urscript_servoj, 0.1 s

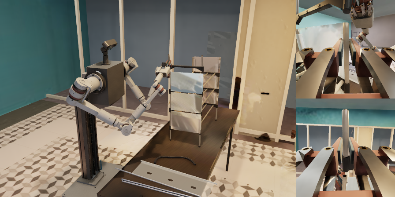R joints 147 -106 -115 -80 90 48 -48, 422 220 697, 4 95 31, 100 -6 6, 12. L joints 51 93 -118 -124 -82 100 26, 420 268 569, 41 -90 14, -90 -42 -5, 13. Camera 944 -1679 1114, -32 88 -34, 94 34 0
servoj([2.5595, -1.8504, -2.0071, -1.3949, 1.5640, 0.8395, -0.8376]) # right
rq_move(217) # right
servoj([0.8882, 1.6313, -2.0665, -2.1606, -1.4309, 1.7382, 0.4606]) # left
rq_move(214) # left

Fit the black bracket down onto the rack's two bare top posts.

servoj([2.5582, -1.8515, -2.0094, -1.3875, 1.5746, 0.8400, -0.8583]) # right
rq_move(255) # right
rq_move(255) # left
